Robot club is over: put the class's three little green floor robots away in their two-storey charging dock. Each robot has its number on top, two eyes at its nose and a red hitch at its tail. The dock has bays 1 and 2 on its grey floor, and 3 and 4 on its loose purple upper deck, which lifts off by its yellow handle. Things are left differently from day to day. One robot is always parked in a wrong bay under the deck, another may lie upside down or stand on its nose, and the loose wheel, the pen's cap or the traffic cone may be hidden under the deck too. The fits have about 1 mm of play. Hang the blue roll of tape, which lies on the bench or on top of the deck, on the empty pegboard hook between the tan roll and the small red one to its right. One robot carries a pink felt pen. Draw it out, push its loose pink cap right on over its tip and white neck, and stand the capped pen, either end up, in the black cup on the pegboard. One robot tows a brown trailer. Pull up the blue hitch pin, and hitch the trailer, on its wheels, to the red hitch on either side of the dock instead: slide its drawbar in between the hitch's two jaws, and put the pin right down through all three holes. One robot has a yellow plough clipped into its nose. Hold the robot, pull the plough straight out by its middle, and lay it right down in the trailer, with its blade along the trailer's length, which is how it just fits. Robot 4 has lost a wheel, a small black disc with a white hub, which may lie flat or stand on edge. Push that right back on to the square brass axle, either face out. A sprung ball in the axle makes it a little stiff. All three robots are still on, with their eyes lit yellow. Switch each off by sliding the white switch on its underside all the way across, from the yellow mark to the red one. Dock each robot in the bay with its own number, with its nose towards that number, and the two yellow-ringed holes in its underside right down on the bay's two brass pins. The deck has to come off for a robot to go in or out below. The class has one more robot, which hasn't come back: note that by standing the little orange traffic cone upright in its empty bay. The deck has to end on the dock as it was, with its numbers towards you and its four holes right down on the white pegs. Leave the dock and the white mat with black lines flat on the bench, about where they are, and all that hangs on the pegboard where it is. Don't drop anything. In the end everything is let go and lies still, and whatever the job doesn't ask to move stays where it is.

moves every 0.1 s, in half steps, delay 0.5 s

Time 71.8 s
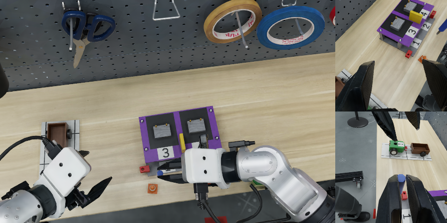C569 R497655281409541503498490599009e570633245 L471658286549565558573506431056e444618214

R506520503494526497492 L446540518482456502500
R506522501494526497492 L446540516482456502500
R506522501494526497492 L446540516482456502500
R504522498494526497492 L446540516482456502500
R504522498494524497492 L446538516484456502500
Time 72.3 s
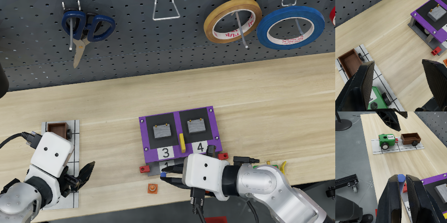C569 R498660282411542518518495598009e569635238 L460665293528572564591502458056e446622219

R504520496496520498492 L450536514484458502500
R502516496496514498492 L461528508488468501500
R500514496498510498492 L471526505492480501500
R499512494496508500492 L481524504496488502500
R499512492496508498492 L487522507498492504500
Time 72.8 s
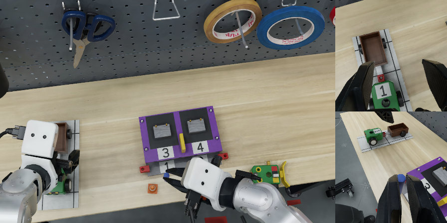C569 R500664282417545534537499593009e567636232 L449673298507579561599500488056e450626226

R497510492498506500492 L491520507
R499508492498504498492 L491518507498498504500
R497506492498502500492 L493516507
R497508492498502500492 L495516505498498502500
R495508491498504500492 L495516505
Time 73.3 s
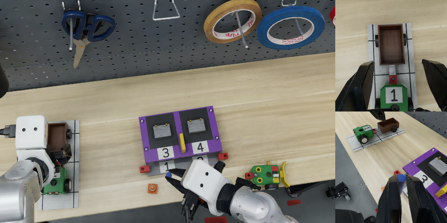C569 R501666283421546541546501589009e566637229 L444679300498583556600499505056e453628232

R497508492 L497510506
R495504491 L500504504
R495504489 L502498504
R495504489 L502498504
R495504489 L502498504
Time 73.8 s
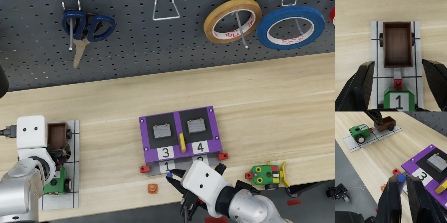C569 R501667283423546544550501587009e565637228 L443683300496583555600500508056e454628234

R495502491 L502498504
R496500496 L502498502
hold
hold
hold
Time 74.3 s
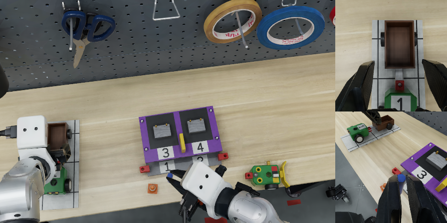C569 R501668283423547544550501586009e565637227 L442683301496584555600500508056e454629234

L502508502
L502514504
L501518506
L502518504
L502518504
L499518506
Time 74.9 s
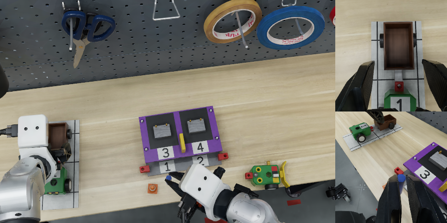C569 R501668282423547544550501587009e565637227 L443683301496583555600501507056e455629235

L499518506
L500512502
L500508500
hold
hold
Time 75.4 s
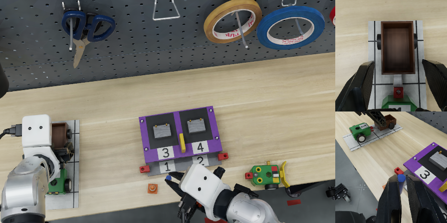C569 R501668282423547544550501587009e565637227 L443687303496583555600501507056e456629237

hold
L502500500500500498473
L502500500500500500473
L502500500500500500484
L500500500500500500491
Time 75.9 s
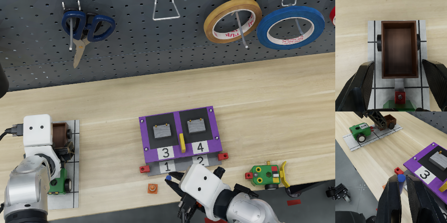C569 R501668282423547544550501587009e565637227 L443688303495583555600501507056e457629238

L500500500500500500491
L500500500500500500491
hold
hold
hold
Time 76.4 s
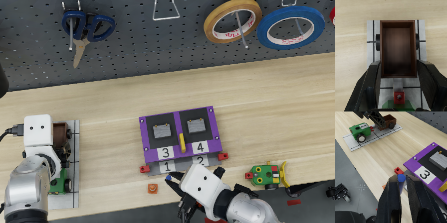C569 R501668282423547544550501587009e565637227 L443688303496583555600501507040e457629239

hold
L499500512
L499500524
L497500530
L495504526
L508476517
L523450511
L544452487500494500490
L552470466502484498490
L554486452502480496490
L553484456504480496490
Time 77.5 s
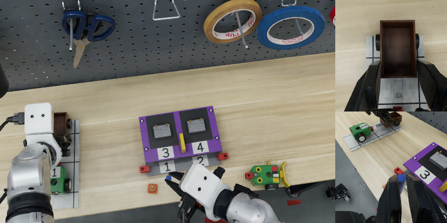C569 R501668282423547544550501587009e565637227 L443687309496583555600500507040e458627243

L550486453504480500490
L550490451504480500490
L550490449504480500490
L546490453504480500490
L541492456502484500490
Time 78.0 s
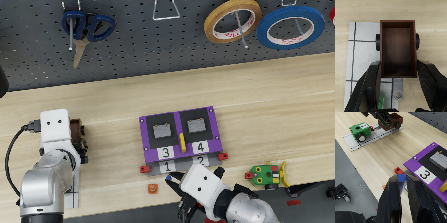C569 R501668282423547544550501587009e565637227 L454683301491584553599501516040e463633234

L530494469502490500490
L520508480502494502490
L518520488
L515526490500498500490
L513524489
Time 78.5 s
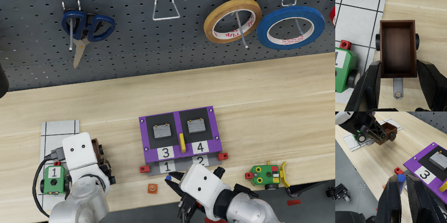C569 R501668282423547544550501587009e565637227 L464682291484584552596500529040e472639225

L513522491
L511516493500500500490
L511516493
L511518495
L509520495
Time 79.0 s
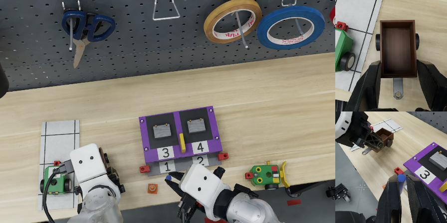C569 R501668282423547544550501587009e565637227 L467685287480583552594501535040e477640220

L509518495
L508510497
L507506495
L507504495
L508504497
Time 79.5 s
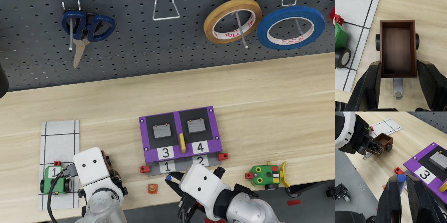C569 R501668282423547544550501587009e565637227 L468688287480583552594501535040e477640219

L508504497
L506502497
L504502496
hold
hold
hold
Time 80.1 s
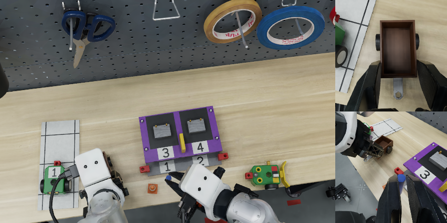C569 R501668282423547544550501587009e565637227 L468689287480583552594501535040e477640219

L502500500498500498516
L500500500500500500516
L500500500500500500511
hold
hold
hold
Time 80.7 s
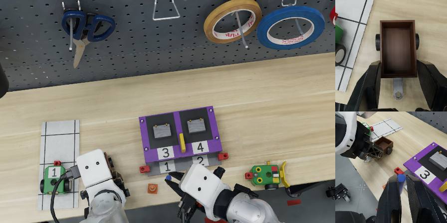C569 R501668282423547544550501587009e565637227 L469689286480583552594501535043e478640219

L500470498
L503442494
L503450494500516498525
L496474496500530500525
L494492499500542500515
L502496502500544498500
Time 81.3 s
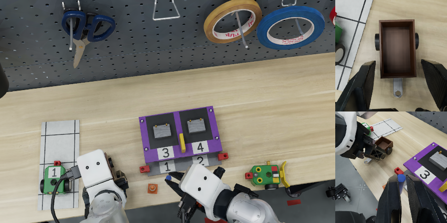C569 R501668282423547544550501587009e565637227 L469688286480583552594501534054e477640219

L506498503500546496500
L504498500500544498500
L502498500500544498500
L500498502502544498500
L496498504502542498500
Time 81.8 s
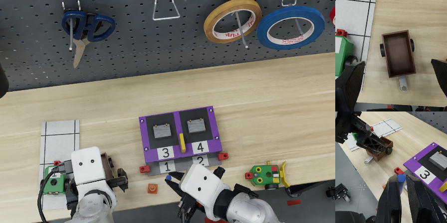C569 R501668282423547544550501587009e565637227 L468681286491582556599502514079e469638218

L493496505504542500500
L491494505504542502500
L487494507504542502500
L487494507504542502500
L485494506504542502500
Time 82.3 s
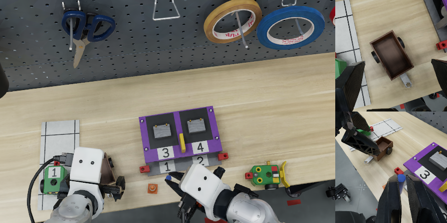C569 R501668282423547544550501587009e565637227 L469680286512582556598500479079e457632218

L483492506504542502500
L481492508504542502500
L481492508506542503500
L481494508505542505500
L479494506505542505500
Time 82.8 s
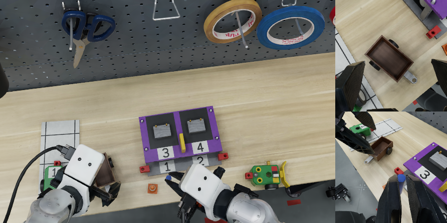C569 R501668282423547544550501587009e565637227 L470680286531581550585500447079e449626221

L477492505504540504500
L475492505504540504500
L475492507504540504500
L479504506504528504500
L485512504504516502500
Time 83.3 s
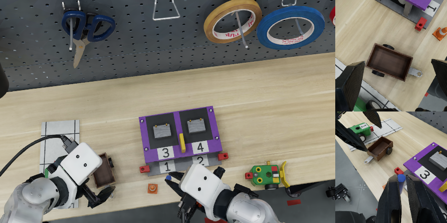C569 R501668282423547544550501587009e565637227 L469679286546579540565501424079e446622225

L489516505502506502500
L487512509502504502500
L487512509502502502500
L487512509502502500500
L487510509
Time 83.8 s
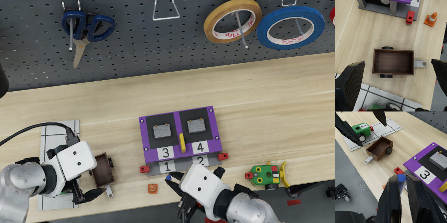C569 R501668282423547544550501587009e565637227 L468679286555579526539503408079e447621233

L487504509
L485498506
L487494509
L489494509
L489494509
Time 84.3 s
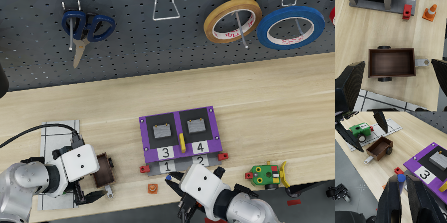C569 R501668282423547544550501587009e565637227 L469683287557579524534503406079e449623235

L489494511
L489494509
L491494507
L496496504
hold
hold
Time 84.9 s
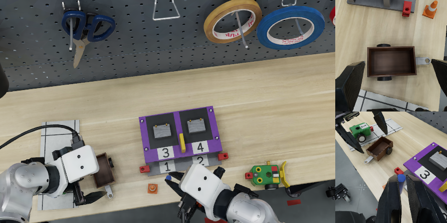C569 R501668282423547544550501587009e565637227 L468684286556579523534503406079e450623236

hold
hold
hold
L504508502
L505516505
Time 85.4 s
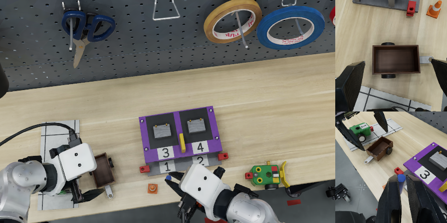C569 R501668282423547544550501587009e565637227 L467683287556579525535504407079e450623237

L508520503
L508522501
L508520499
L510520501
L510520499
L508516499
L504512496
L504506496
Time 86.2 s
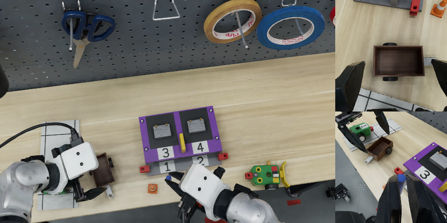C569 R501668282423547544550501587009e565637227 L468685289556579525536504407079e452624239

L506506497
L506504497
L504506496500502502475
L504504498500502500475
L504502498500502500485
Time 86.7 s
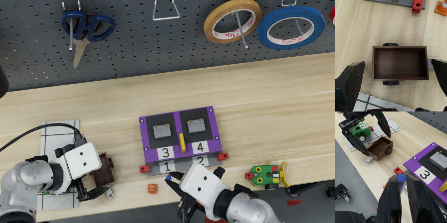C569 R501668282423547544550501587009e565637227 L468688289556579526536504407079e454625241

L502502496500500500490
L502502496500500500490
L500502498500500500490
L496502498
hold
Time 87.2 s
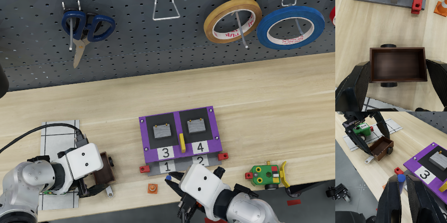C569 R501668282423547544550501587009e565637227 L469688289556579526536505407065e454625241

hold
hold
L498494498498482500490
L500484498498466500490
L504484500498456498490
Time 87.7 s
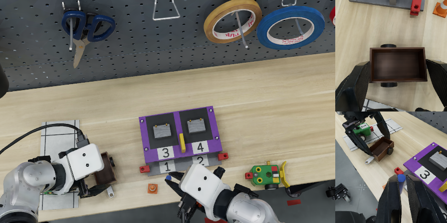C569 R501668282423547544550501587009e565637227 L470688289556578526535505406065e453625239

L507486507498454496490
L504486515502452496490
L505486513502452496490
L503486512504450496490
L503488512504450496490
L503488510504450496490
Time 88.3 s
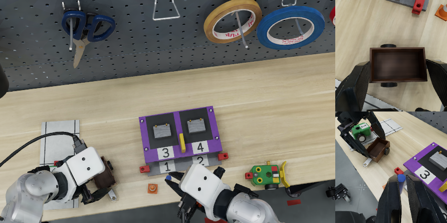C569 R501668282423547544550501587009e565637227 L469688287549580535554503416065e451626231

L501488510504452496490
L501488508504452496490
L499488508502452496490
L499488506502452496490
L499488506502452496490
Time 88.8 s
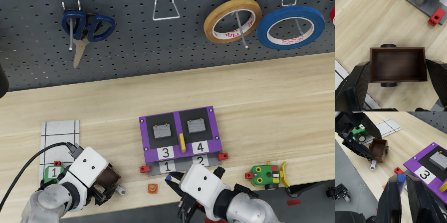C569 R501668282423547544550501587009e565637227 L470688287536580548578502438065e452628224

L497488506504452498490
L497488506504452498490
L498490504504452498490
L498490504504452498490
L500494504504462498490
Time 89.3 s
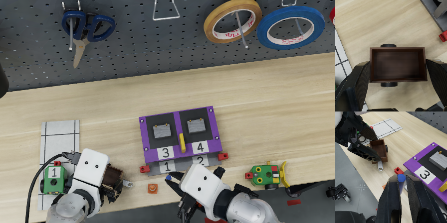C569 R501668282423547544550501587009e565637227 L470688288516580558596500472065e459633219

L503498506504472498490
L505502507504482498490
L505500505502490498490
hold
hold
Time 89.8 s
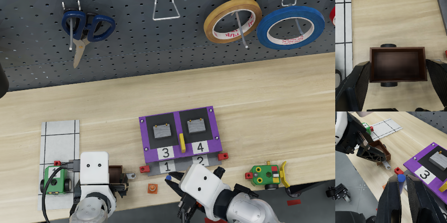C569 R501668282423547544550501587009e565637227 L470688288496580560600500507065e468638217

L504500498
L504500498
L504500498
L504500498
hold
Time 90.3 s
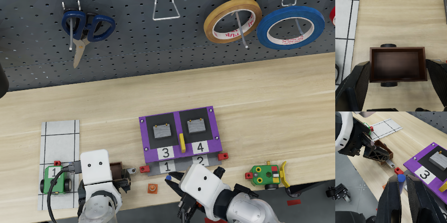C569 R501668282423547544550501587009e565637227 L470688289492579560599499514065e472639217

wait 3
L502500500500498498490
L502502500
L506502501
L508502501
L512502501
L516500502
L514500502
L512500501
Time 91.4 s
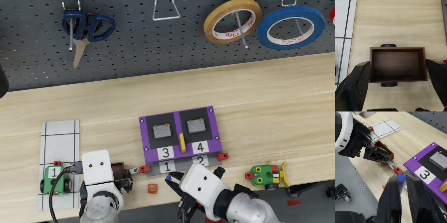C569 R501668282423547544550501587009e565637227 L471688288492579560599498515065e473639217

L510500501
L510500503
L506500503
L504500500
hold
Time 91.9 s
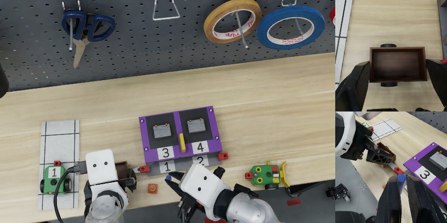C569 R501668282423547544550501587009e565637227 L473688289492579560599498516065e475639217

hold
L504500500
L504500500
hold
hold
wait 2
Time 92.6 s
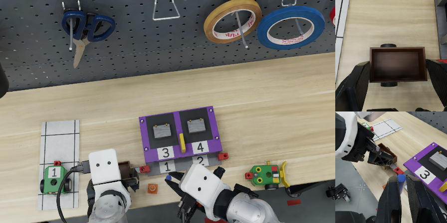C569 R501668282423547544550501587009e565637227 L475688289492579560599498516065e475640217

L500500500500498502514
L500500500500498502511
L500498502502500500507
L497494506
L497494506
L500496504
L500496504
hold
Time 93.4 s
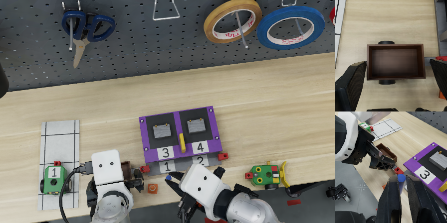C569 R501668282423547544550501587009e565637227 L475688288491580559599499516075e476640217

hold
hold
hold
R489500507 L500480496
R479500512 L501462490
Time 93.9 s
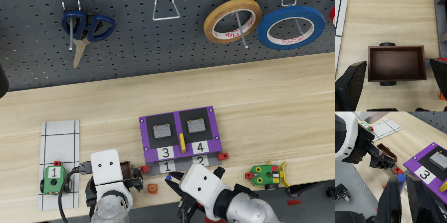C569 R501668282423547544550501587009e564637227 L475688289491580560599499516075e476640217

R472502517 L504448486
R472504515 L500446484
R472504517 L500466480512504499500
R472504517 L501488474524510501500
R472504517 L503498476536514502500
R472504515 L507492489542516501500
R472504515 L504494486542516503500
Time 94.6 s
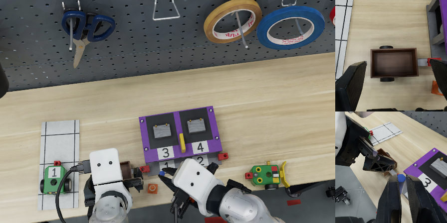C569 R496667285423546544550501587009e561638230 L475680288491579561599500515075e475639214

R474504513 L502496484542518503500
R477508511 L500498480542518505500
R481510512 L501500478542518505500
R487506509 L500500484526510503500
R489506505 L500502482522510503500
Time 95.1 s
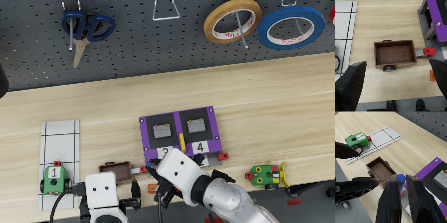C569 R490667289423546544550502586009e556638234 L476679282497564577600497506075e472635203

R492508503 L501506478520510502500
R492508503 L501508476524510503500
R494508503 L499506478522508503500
R494508503 L495506477522508503500
R496508504 L495508475522508503500
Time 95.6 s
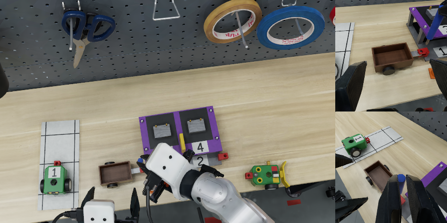C569 R487669290424547544550502586009e553638237 L476678279505543590600498495075e472633198

R496504504 L495508477514506502500
R496500504 L494508479
R496496504 L494506485
R496494504 L491508489
R496494504 L491508491
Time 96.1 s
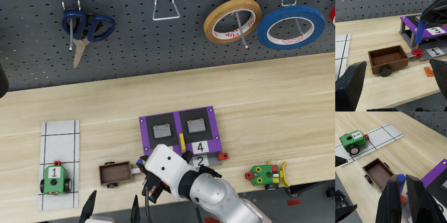C569 R487672290424548543550502586009e552638237 L477678276513525596599501486075e473634200

R496494504 L491508491
R496496502 L495506493
L496504496
L498504498
hold
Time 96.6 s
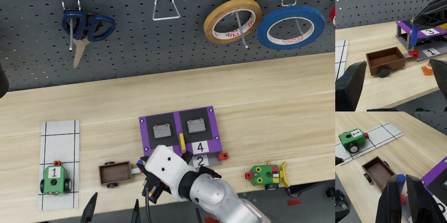C569 R487673290424548543550502587009e552638237 L477678275515521597599502484075e473635202

hold
hold
hold
R502502498502502500492
R504504498
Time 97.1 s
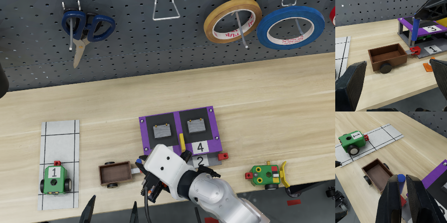C569 R486672291423547544550501587009e552638238 L476679274514523596599502485075e473635202

R502508496
R502514496
R502516496
R502514496
R502514498
R500516498
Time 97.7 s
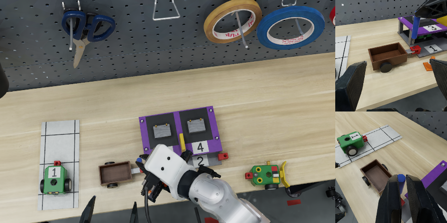C569 R487672291424546545551500586009e552638237 L476679274514523596599502485075e473635202

R500518498
R502522498
R502518500
R502514500
R502508498
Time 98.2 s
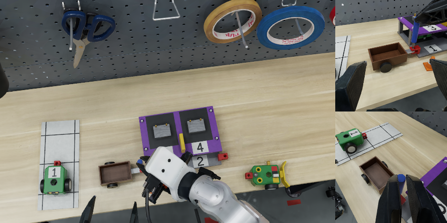C569 R486674291423545545551500586009e552638238 L477679274514523596599502485075e473635202

R502504500
hold
hold
hold
hold
